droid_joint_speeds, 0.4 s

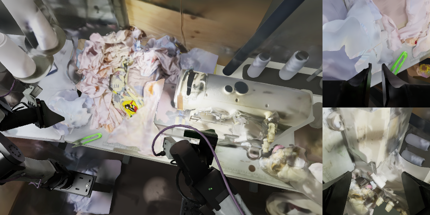R joints 49 47 38 -44 35 -53, 216 -210 163, 75 -1 -66, 66 1 75, 86. L joints 53 87 47 -54 55 57, 219 363 83, 64 -52 -56, -24 -83 50, 17. Camera 7 -95 867, 39 9 -91, 21 -98 0

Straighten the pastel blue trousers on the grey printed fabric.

[0.00, 0.00, 0.00, 0.00, 0.00, 0.00, 0.00, 0.20, 0.02, 0.12, -0.37, -0.03, 0.31, 0.70]
